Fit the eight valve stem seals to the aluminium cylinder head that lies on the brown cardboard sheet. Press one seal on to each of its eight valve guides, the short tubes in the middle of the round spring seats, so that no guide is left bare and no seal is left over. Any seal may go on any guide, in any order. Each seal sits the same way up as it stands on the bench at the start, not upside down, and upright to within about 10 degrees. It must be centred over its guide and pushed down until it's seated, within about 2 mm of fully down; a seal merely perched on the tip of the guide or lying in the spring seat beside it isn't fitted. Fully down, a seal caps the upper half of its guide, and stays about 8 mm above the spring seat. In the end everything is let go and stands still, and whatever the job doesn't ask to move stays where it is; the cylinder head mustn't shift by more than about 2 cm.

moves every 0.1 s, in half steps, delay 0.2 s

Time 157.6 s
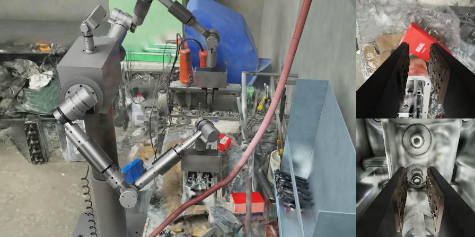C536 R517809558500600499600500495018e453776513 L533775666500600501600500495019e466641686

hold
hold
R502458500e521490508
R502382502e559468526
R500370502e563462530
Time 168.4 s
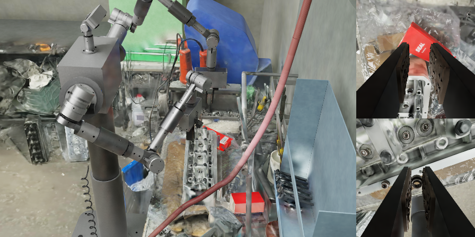C536 R509788608499600500457499410010e468770554 L533775666500600501600500495019e466641686

R518496462498554500500e511494467
R518496462500554500500e509494467
R516496462500554500500e507496465
R516496462500552500500e507494467
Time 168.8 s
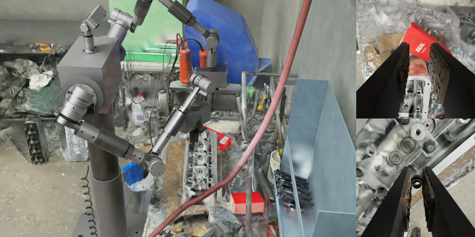C536 R513787600499600500424499435010e470769547 L533775666500600501600500495019e466641686

R516496462500550500500e507494467
R514494464500548500500e505494469
R511494469500544498500e505494471
R509496473500538498500e504494476
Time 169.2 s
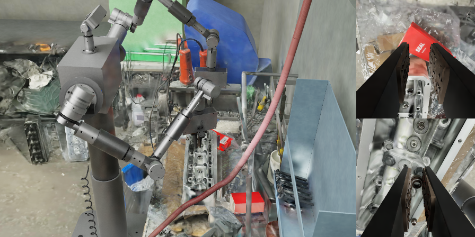C536 R516786592499600500405499470010e472767541 L533775666500600501600500495019e466641686

R510496475500532500500e504496479
R508496479500528500500e502496484
R505498485500520500500e503496488
R501500492500510500500e501498492
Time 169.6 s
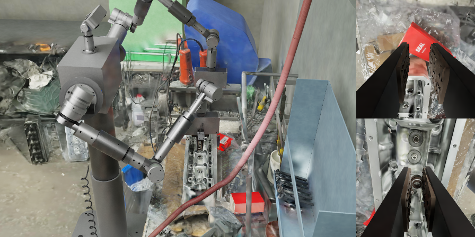C536 R518785587500600500400500497010e472766536 L533775666500600501600500495019e466641686

R502500498e500500498
hold
hold
hold
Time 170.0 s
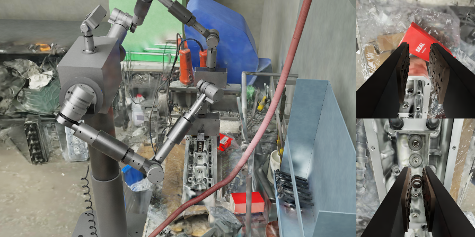C536 R519785585499600500400499504010e472767534 L533775666500600501600500495019e466641686

hold
R504542502e485514489
R504620502e455540468
R498636498e448542465
R496568496e472520483
R498512498
hold
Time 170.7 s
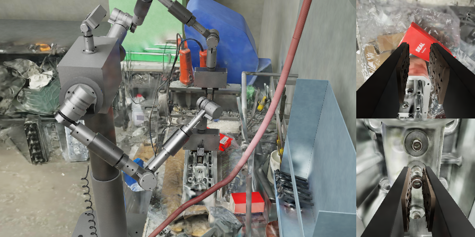C536 R519804586499600500400499505010e465772529 L533775666500600501600500495019e466641686

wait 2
R500504500
R500506502
R500506502
R498506502
R498506500
